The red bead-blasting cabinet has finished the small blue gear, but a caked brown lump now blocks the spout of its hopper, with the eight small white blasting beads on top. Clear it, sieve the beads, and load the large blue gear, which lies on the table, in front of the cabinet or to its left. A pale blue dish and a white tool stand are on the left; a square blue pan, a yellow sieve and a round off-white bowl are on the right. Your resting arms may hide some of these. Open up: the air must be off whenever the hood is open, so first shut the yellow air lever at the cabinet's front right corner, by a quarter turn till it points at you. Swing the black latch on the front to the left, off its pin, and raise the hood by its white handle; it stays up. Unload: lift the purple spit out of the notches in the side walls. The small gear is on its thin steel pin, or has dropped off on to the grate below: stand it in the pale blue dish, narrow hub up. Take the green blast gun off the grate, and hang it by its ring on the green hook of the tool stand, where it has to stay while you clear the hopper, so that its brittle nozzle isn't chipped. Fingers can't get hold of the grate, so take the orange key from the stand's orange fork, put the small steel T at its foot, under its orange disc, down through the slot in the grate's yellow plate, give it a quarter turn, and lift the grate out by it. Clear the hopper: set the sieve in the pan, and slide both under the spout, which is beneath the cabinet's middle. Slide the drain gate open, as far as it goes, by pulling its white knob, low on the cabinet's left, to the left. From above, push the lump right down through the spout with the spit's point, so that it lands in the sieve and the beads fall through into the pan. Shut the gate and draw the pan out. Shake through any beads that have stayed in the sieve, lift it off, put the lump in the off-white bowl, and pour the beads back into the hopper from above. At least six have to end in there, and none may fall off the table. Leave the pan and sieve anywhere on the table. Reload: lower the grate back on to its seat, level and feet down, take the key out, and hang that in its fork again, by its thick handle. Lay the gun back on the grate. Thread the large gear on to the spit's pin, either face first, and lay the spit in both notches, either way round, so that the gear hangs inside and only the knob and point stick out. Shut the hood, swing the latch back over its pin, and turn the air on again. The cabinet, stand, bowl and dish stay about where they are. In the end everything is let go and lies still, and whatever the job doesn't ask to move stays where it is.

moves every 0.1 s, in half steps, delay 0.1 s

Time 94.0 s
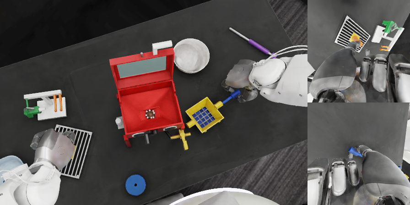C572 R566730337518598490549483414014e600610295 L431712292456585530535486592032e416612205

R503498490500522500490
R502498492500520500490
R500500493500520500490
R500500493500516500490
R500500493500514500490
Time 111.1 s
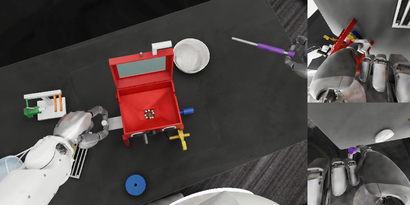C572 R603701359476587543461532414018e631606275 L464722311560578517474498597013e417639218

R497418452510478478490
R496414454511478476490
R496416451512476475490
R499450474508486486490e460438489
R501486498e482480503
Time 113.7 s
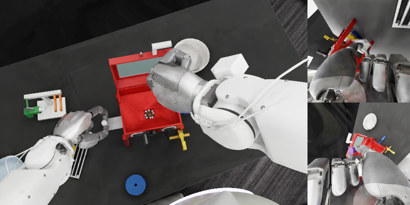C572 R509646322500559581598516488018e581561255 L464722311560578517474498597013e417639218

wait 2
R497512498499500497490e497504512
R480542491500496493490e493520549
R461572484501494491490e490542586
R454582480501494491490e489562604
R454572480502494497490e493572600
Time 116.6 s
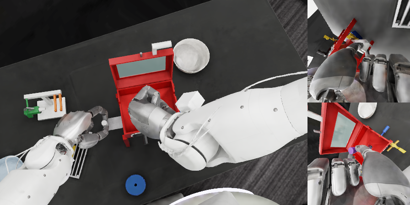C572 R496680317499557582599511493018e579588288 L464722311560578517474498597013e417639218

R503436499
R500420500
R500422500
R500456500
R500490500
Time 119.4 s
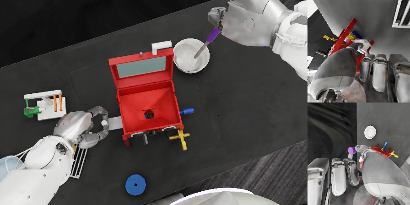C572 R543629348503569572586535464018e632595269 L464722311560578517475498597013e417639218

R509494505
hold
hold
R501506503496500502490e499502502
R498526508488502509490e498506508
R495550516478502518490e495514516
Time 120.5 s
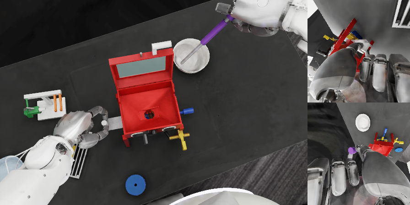C572 R546655359481588543563544436018e632606275 L464722311560578517475498597013e417639218

R559624557462542545490e497550521
R582628559469550542490e499552518
R605630558474556538490e500552512
R624632549478560531490e502550508
R638624538484560523490e502548504
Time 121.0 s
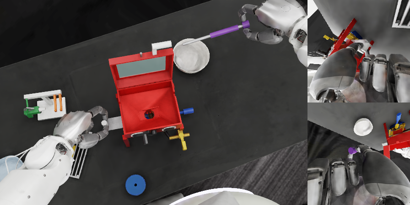C572 R570689374463587532506536407017e632619280 L464722311560578517475498597013e417639218

R643612525488558516490e504542500
R638596513491552511490e504536498
R621578503494542506490e505530496
R593556496498532503490e505522496
R553530496500518500490e502512497
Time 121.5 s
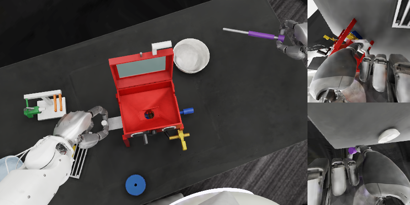C572 R604713378470586541461529412017e632628280 L464722311560578517475498597013e417639218

R519510499e501504498
hold
hold
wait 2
R495510497499504506490e499506502
R475534490494512518490e492522507
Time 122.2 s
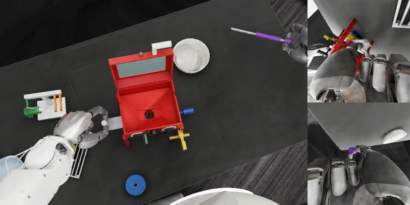C572 R606715377471586542457528414017e632632280 L464722311560578517475498597013e417639218

R456564480489522526490e484538512
R454584467485530530490e481550510
R463582460484528528490e484548504
R479556469490518517490e490532501
R492524486496508507490e496514500
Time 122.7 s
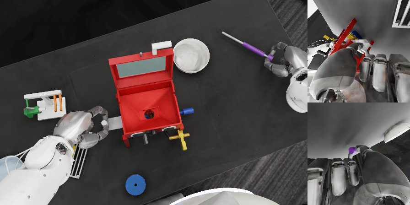C572 R597733370460582541435506424017e629640281 L464722311560578517475498597013e417639218

R497504498
R499500502
hold
hold
hold
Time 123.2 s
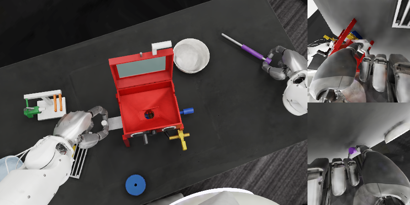C572 R596733370460582541434505425017e628642281 L464722311560578517475498597013e417639218

hold
R498506499
R498512499
R500514500499500497490
R500514500
R502508501500500500518
R500500500500500500518
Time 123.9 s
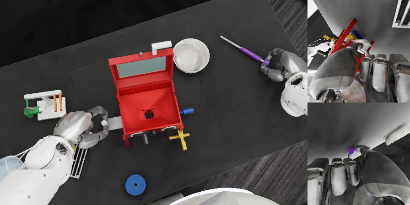C572 R596736370461583540434505425019e627643282 L464722311560578517475498597013e417639218

R500500500500500500511
hold
hold
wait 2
R507454492
R512408486
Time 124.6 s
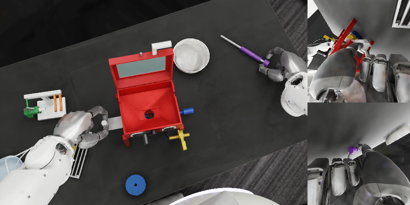C572 R596732369460583540435505424030e628642281 L464722311560578517475498597013e417639218

R515440495
R507486500
hold
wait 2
L510500503
L519500507
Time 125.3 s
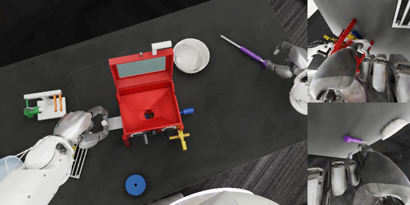C572 R598725368461583540434505425030e634635278 L464722311560578517474498597013e417639219

L524500507
L525502505
L527502506500502500500
L526500508
L519500504
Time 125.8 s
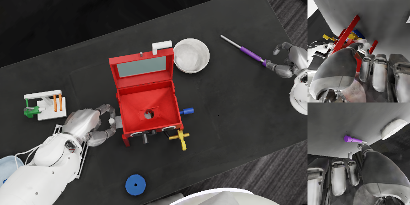C572 R598725368461583540434505425030e634635278 L470722313560578517475498597013e419640221

L515500502
L514500499500498500500
L514500499
L510500499500500500522
L507500500500500500521
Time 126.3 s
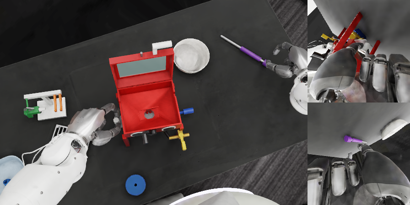C572 R598725368461583540434505425030e634635278 L473722313559578517474498597021e419639222

L502500501500500500509
L502500501
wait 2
L481484493
L459468490
L454456492
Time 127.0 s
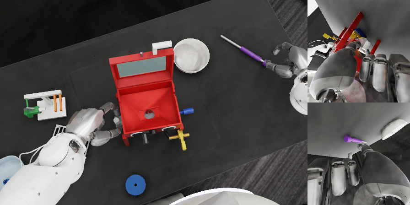C572 R598725368461583540434505425030e634635278 L469719312560578517474498597029e418638220

L460450493
L477470496
L494492499
hold
hold
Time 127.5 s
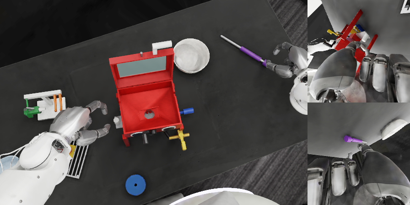C572 R598725368461583540434505425030e631634280 L464712311560578517474498597029e415634215

hold
R424486500499482502500e487496515
R270444487496442502500e456484544
R182404460499416495500e434468559
R262414453505434491500e444468546
R407462477503474495500e476484518
R486494496
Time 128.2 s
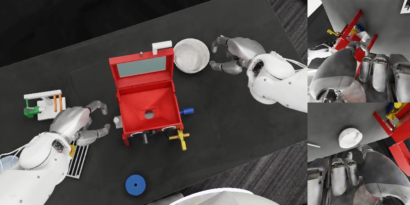C572 R544709361450585517478506403030e623630287 L464712311559578517474498597029e415634215

hold
hold
hold
R477524459501488498500e495504504
R431570363501462494500e482512511
R407590289499446495500e472518516
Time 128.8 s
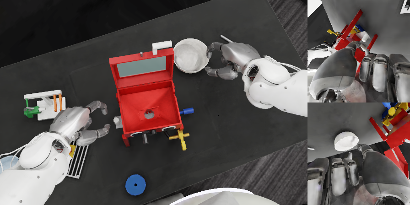C572 R537716347450586511492508401030e621630288 L464712311559578517474498597029e415634215

R433564320497456501500e477514512
R477524424498482503500e490506506
R495504488
R499498502
hold
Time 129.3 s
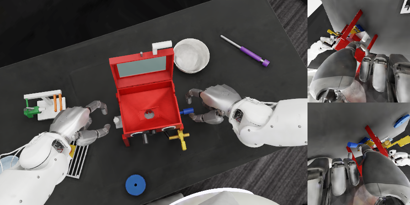C572 R529724324448586500511506401030e617633291 L464712311559578517474498597029e415634215

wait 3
R497508498
R494516499
R492518498
R492518498500502500500
R492518498
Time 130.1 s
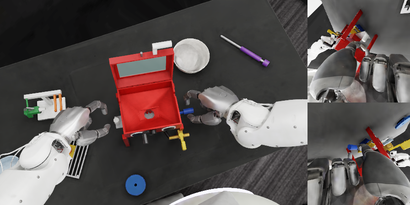C572 R528728324448586500510506401031e615635291 L464712311559578517474498597029e415634215

R491518499
R496512500500500500474
R498504499500500500474
R500500500500500500494
R500500500500500500495
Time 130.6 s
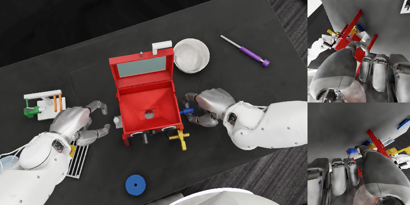C572 R526730324448586500510506401013e613636292 L464712311559578517474498597030e415634215

R500500500500500500495
R500500500500500500495
R512500503
R523500504
R527500506
R527498506
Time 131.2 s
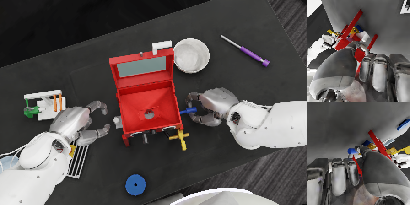C572 R530730325448586500510506401013e616636291 L464712311559578517474498597030e415634215

R527498506
R527500506
R528500504
R528500504
R527500506
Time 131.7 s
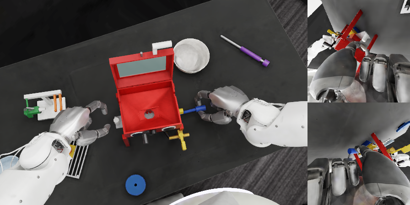C572 R538730326448586500510506401013e620635288 L464712311559578517474498597030e415634215

R527500506
R527498506
R527498506
R528500504
R528500504e521502484
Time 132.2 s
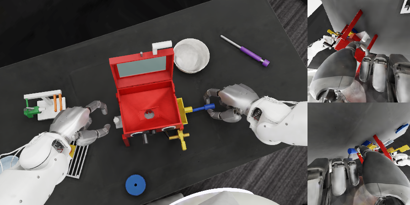C572 R545730327448586500510506401013e625634286 L464712311559578517474498597030e415634215

R527500506
R528500504
R526500503
R527500506
R527500506
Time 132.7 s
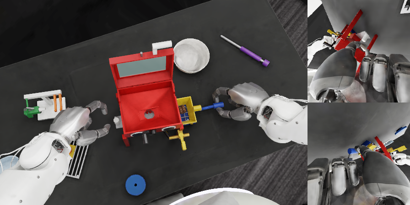C572 R552730329448586500510506401013e629633282 L464712311559578517474498597030e415634215

R528500504500502500490
R528500504
R527500506
R527500506
R528500504
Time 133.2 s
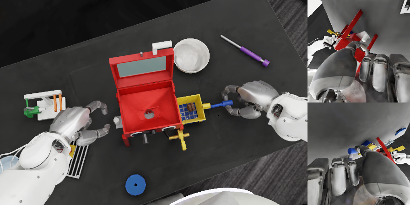C572 R559730330448586501509506401013e632633280 L464712311559578517474498597030e415634215

R528500504
R528500504
R528500504
R525500505
R514500504
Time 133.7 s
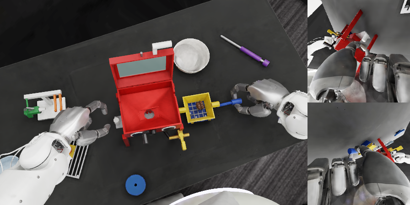C572 R567730332448586501509506401013e634632277 L464712311559578517474498597030e415634215

R504500500498500499520
R501500498498500499520
R500500500501500498513
hold
hold
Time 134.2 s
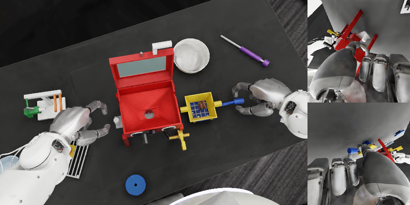C572 R567730332449586500509506401028e636631276 L464712311559578517474498597030e415634215

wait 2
R510478499
R521454500
R528448504
R529452505
R516472505
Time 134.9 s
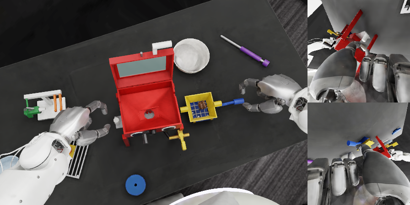C572 R572720332449586500509506401028e640628271 L464712311559578517474498597030e415634215

R503494502
hold
hold
R488500500e496500507
R460502502e483500525
R426504504499498502500e464500546
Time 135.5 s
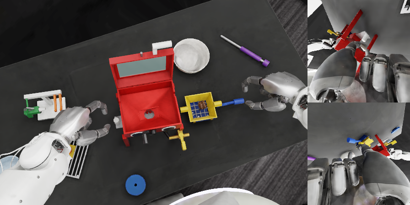C572 R569719333449586500509506401028e638627272 L464712311559578517474498597030e415634215

R400504498e446498561
R385506491e430492570
R380508484500498496500e414486573
R387508476501496491500e403480569
R402508474500498488500e396474560
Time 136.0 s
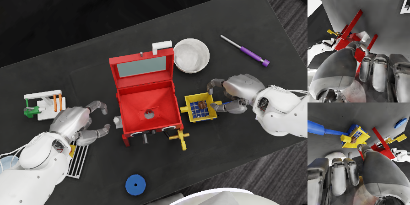C572 R540721330451587499511505401028e620624288 L464712311559578517474498597030e415634215

R419510472502500485500e396470549
R441508475505500484500e401470535
R459506479505502487500e415474523
R474504485506502490500e435480513
R486502492504500493500e462488506
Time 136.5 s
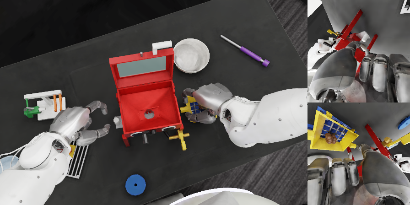C572 R525723324463593503510507401028e598618297 L464712311559578517474498597030e415634215

R497500498e487496502
hold
hold
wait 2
R497510505
R494518510500502500500
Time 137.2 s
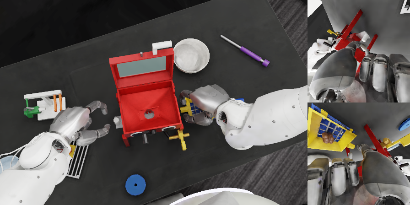C572 R524724324464593504510508401028e594617298 L464712311559578517474498597030e415634215

R493520505
R493518500
R494518499
R494520499
R496512500500500500476
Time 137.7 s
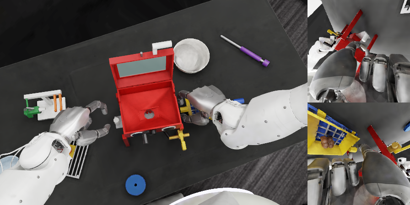C572 R523729325464593504509508401028e592621299 L464712311559578517474498597030e415634215

R498502499500500500476
R500500500500500500493
R500500500500500500493
R500500500500500500493
R500488500
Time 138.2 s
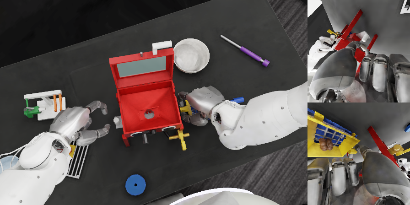C572 R523729325464593504509508401015e592620299 L464712311559578517474498597030e415634215

R500476500
R500438500
R500404500
R501440503
R501488503
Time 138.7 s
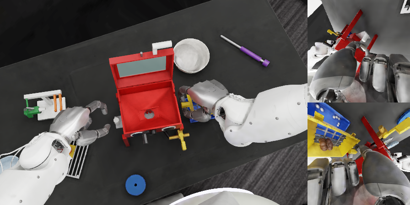C572 R522715325464593504509508401015e597611296 L464712311559578517474498597030e415634215

hold
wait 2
R539474513
R577446526
R549464519
R509492505
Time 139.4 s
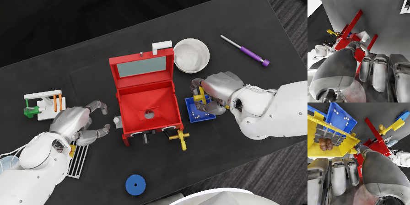C572 R532708328464593504509508401015e605606293 L464712311559578517474498597030e415634215

hold
hold
R499500506500502500490e497500501
R498506527498508499490e487504506
R497512554499514497490e475512511
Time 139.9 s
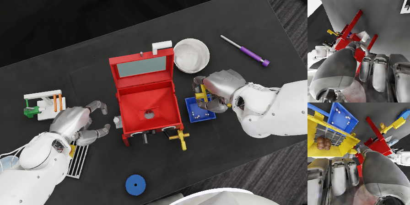C572 R532709331464593505506507400015e604607293 L464712311559578517474498597030e415634215

R490516573498518499490e465518517
R483518585497524501490e454524520
R473516591495528504490e447530520
R463512589495530509490e443536518
R451510585495530513490e440540516
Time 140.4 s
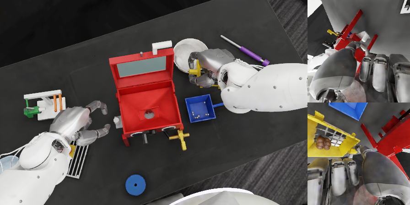C572 R526712355463592511481504402015e593613297 L464712311559578517474498597030e415634215

R444510576493530517490e440544512
R438506564491528520490e444544509
R439506550490526522490e447544504
R445504540490522522490e453540501
R452504528491518520490e462534499
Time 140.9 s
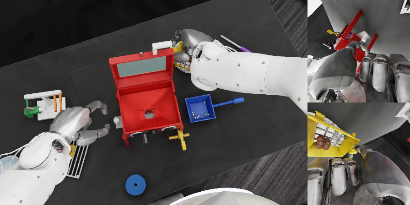C572 R511714372450585515456489411015e579624299 L464712311559578517474498597030e415634215

R464504518493514517490e473526498
R479502509495508509490e485516498
R492500502e496506500
hold
hold
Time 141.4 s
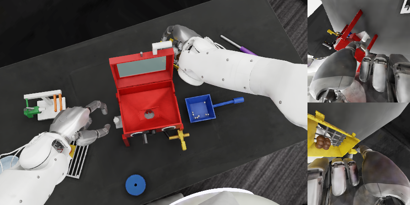C572 R506714374444582515452483414015e576629299 L464712311559578517474498597030e415634215

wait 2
R508496502495500516490
R513490505489500531490
R518488508488500532490
R517488507488500532490
R523488509487502534490
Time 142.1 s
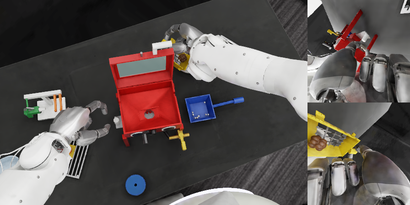C572 R509712375426567508458464416015e583632299 L464712311559578517474498597030e415634215

R524488507487500534490
R524488507487500534490
R523488509487500534490
R525490510489500531490
R525490510489500531490
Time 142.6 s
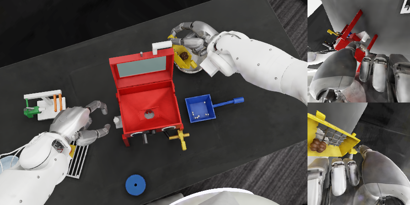C572 R515708378409540502474443422015e592639298 L464712311559578517474498597030e415634215

R518494506492500521490
R518496506493502519490
R523490509491500527490
R519494507493500519490
R517496507493500519490
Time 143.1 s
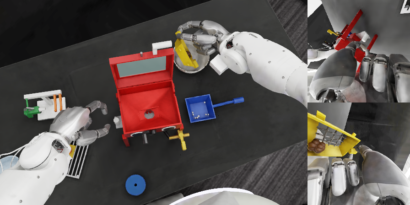C572 R520706379402520499487433427015e594645297 L464712311559578517474498597030e415634215

R521492508491500527490
R518496506492500521490
R505498503498500508490
hold
hold
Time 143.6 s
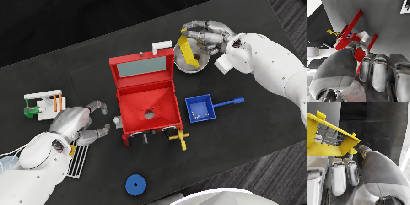C572 R523705381400506499496429430015e594648296 L464712311559578517474498597030e415634215

hold
R500472500505500487490
R500444500509500473490
R506432506511502472490
R503436502511502472490
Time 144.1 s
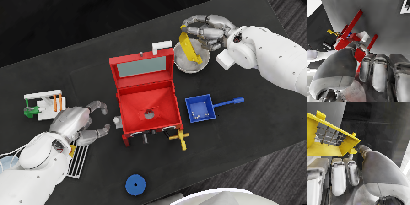C572 R523696380402522499486434426015e599639297 L464712311559578517474498597030e415634215

R503464502506502482490
R503490502
hold
hold
hold
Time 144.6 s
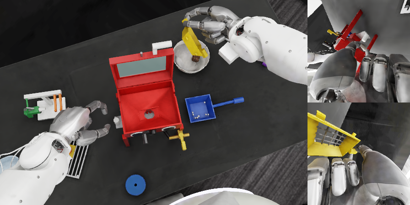C572 R523691381404529501480437425015e603631296 L464712311559578517474498597030e415634215

R502500497501498498490e503500499
R511500485501494494490e516492496
R521500471501490487490e531484490
R533500459502488480490e546476485
R540496447506486478490e557472477
R546492436509484477490e566472469
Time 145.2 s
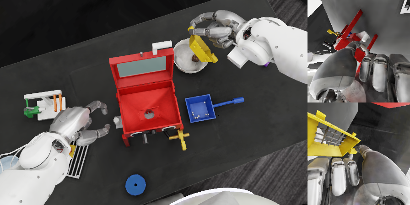C572 R529692371410543492480442421015e612627293 L464712311559578517474498597030e415634215

R550486429510482475490e571472460
R550480425515482474490e574474452
R544474424518482476490e572480447
R538472425521484480490e567488444
R531466430523486483490e562492441
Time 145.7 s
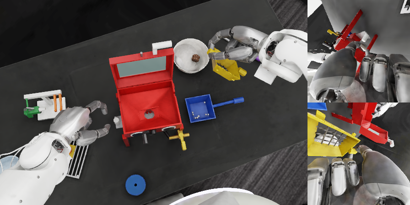C572 R541686350425564485483460410015e630622281 L464712311559578517474498597030e415634215

R524464438522488485490e554498443
R518464445523490488490e543502449
R512468456521494491490e535504455
R506474469516496496490e523504467
R505484484510498499490e514504480
